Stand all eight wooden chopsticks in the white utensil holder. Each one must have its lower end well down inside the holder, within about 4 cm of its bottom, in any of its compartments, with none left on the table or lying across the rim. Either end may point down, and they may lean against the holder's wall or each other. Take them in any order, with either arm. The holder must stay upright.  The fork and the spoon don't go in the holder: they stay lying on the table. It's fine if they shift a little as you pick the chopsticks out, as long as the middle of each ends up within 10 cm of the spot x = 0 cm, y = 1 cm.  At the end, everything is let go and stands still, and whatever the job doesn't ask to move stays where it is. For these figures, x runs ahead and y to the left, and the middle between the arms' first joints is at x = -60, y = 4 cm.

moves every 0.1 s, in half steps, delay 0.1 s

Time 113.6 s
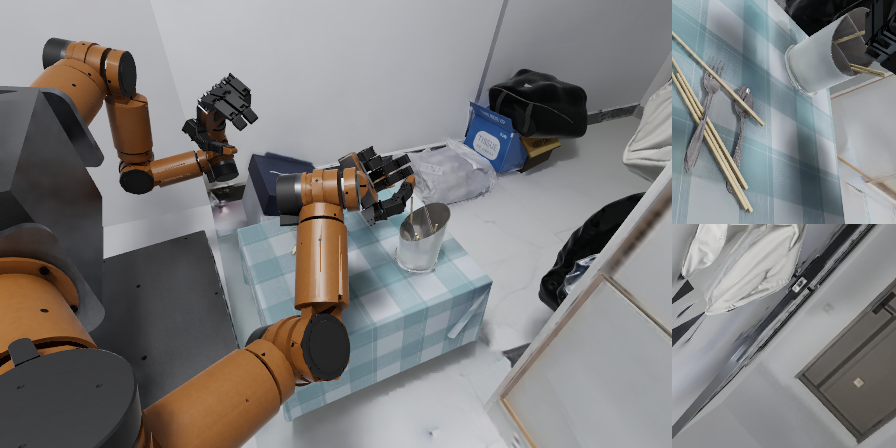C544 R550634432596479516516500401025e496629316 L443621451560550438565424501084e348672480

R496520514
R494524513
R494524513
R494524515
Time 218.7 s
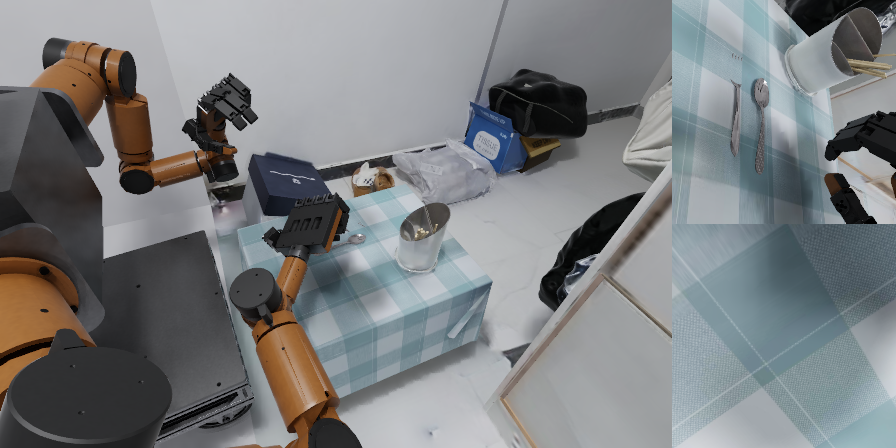C544 R495672413527594522428534440025e501645280 L443621451560550438565424501084e348672480

R499496488
R499496488e494510485
R499498490e492512485
R499498492
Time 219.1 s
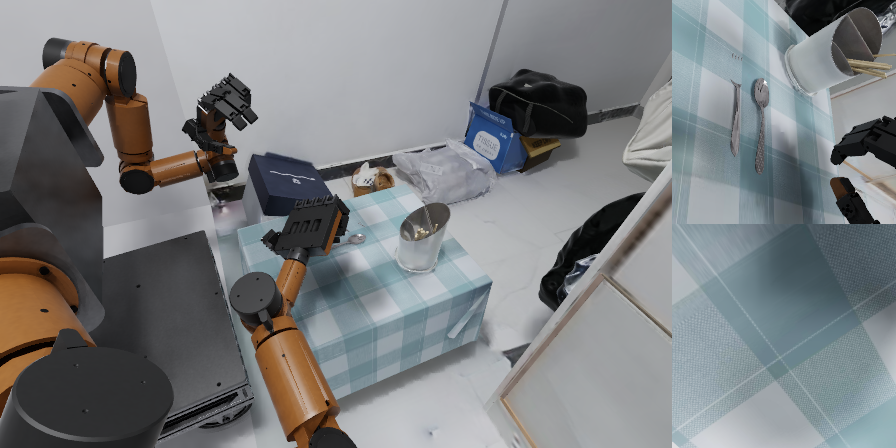C544 R494672410527594522428534440025e501646278 L443621451560550438565424501084e348672480

R499498492
R499498492
R499498494
R501498494
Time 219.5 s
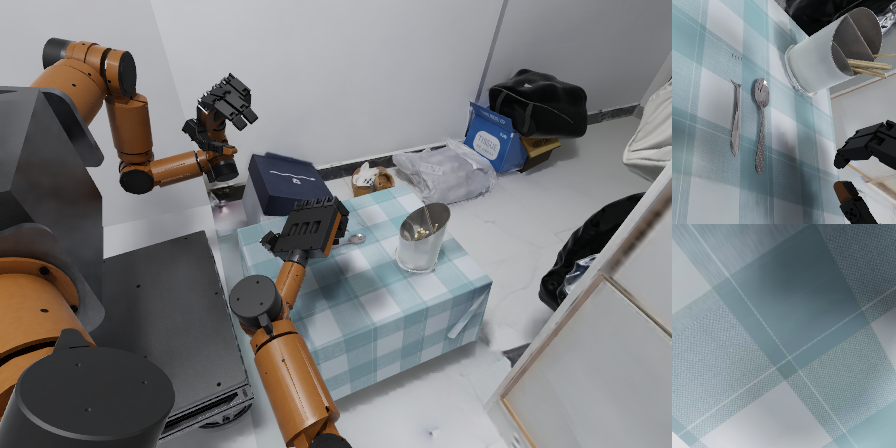C544 R494671409527594522428534440025e501647276 L443621451560550438565424501084e348672480

R501498494e491510491
R498500496e489512491
R498500496
R500498496
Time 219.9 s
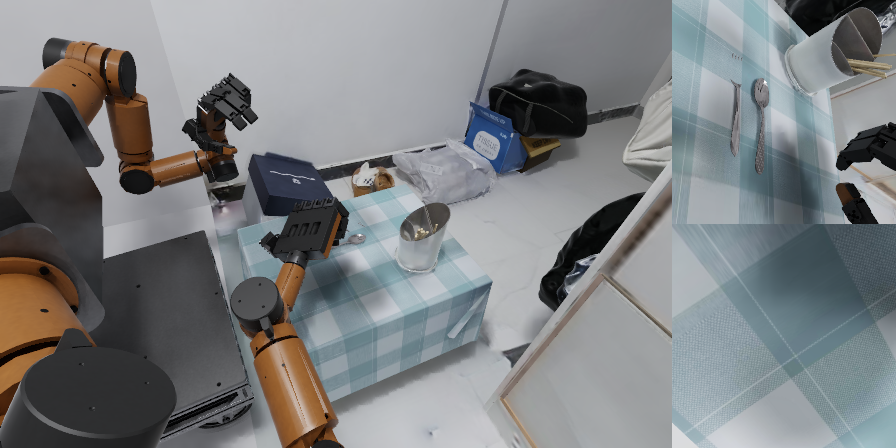C544 R494671408527594522428534440025e500648275 L443621451560550438565424501084e348672480

R500498496
R499500494
R499500494
R500498496e491512493
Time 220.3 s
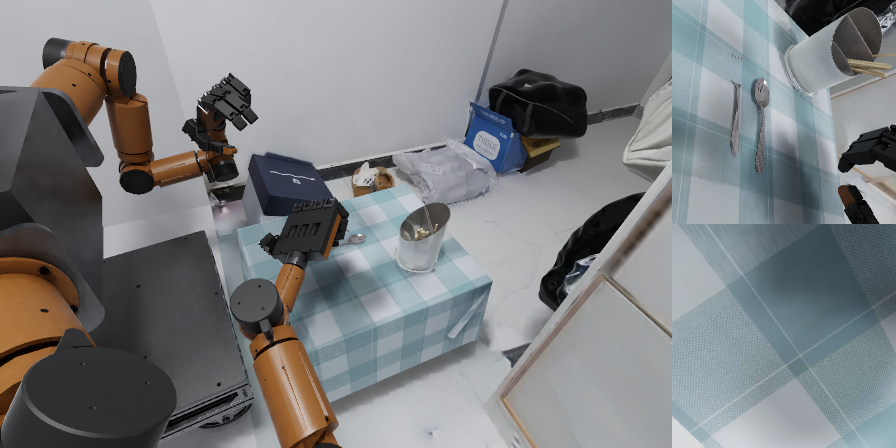C544 R494671407527594522428534440025e500648274 L443621451560550438565424501084e348672480

R500498496e489512491
R498500496
R498500496
hold
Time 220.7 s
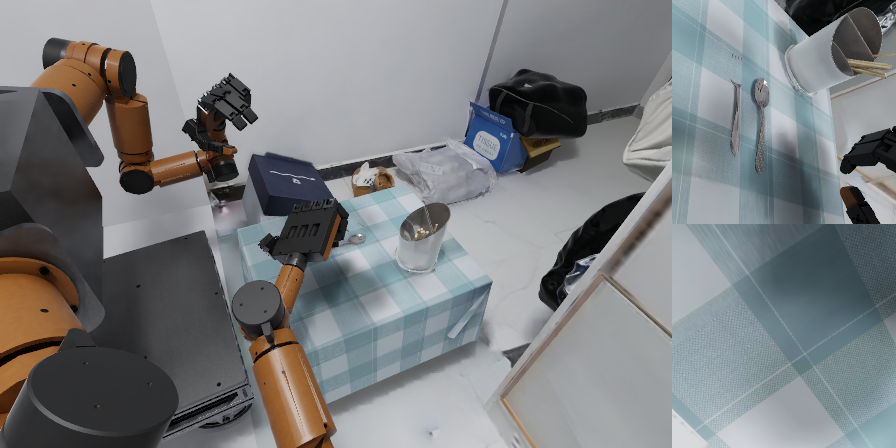C544 R494670406527594522428534440025e498649273 L443621451560550438565424501084e348672480

hold
hold
hold
hold
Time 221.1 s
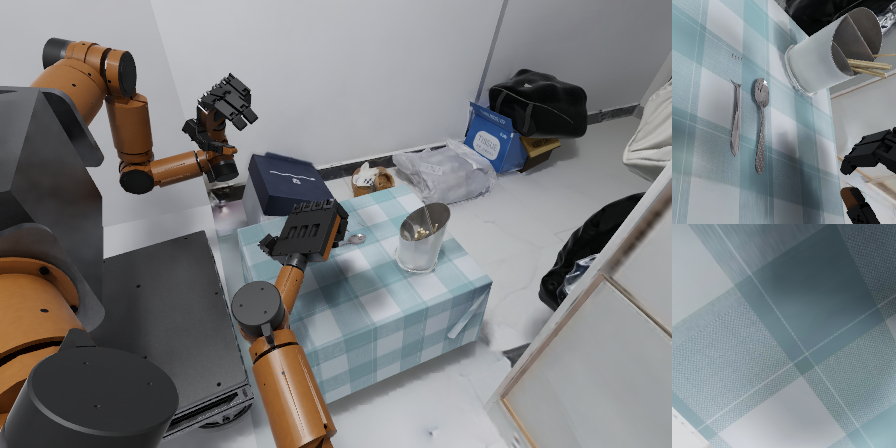C544 R494670406527594522428534440025e498649272 L443621451560550438565424501084e348672480

hold
hold
hold
hold
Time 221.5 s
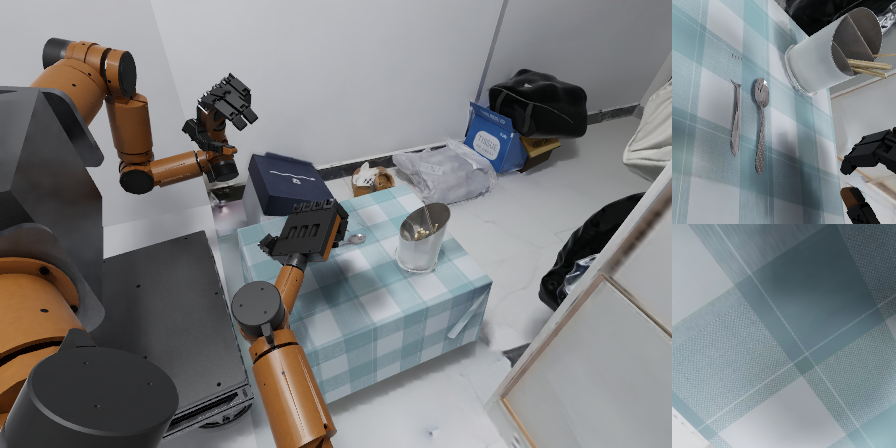C544 R494670406527594522428534440025e498649272 L443621451560550438565424501084e348672480

hold
hold
hold
hold
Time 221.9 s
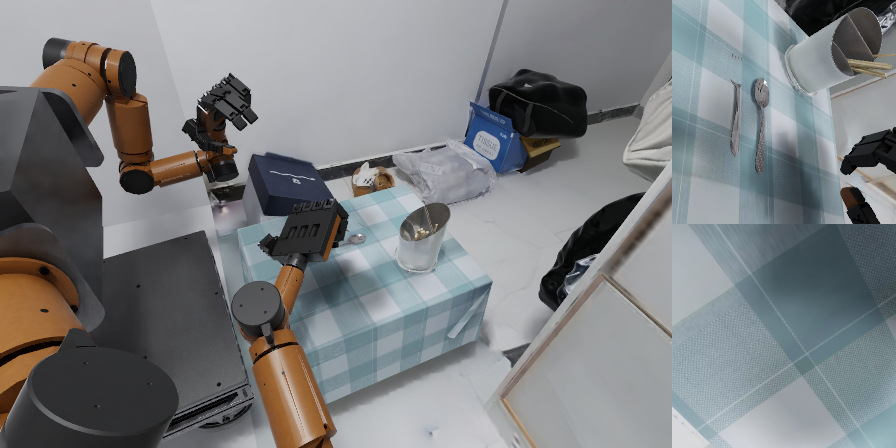C544 R494670406527594522428534440025e498649272 L443621451560550438565424501084e348672480

done
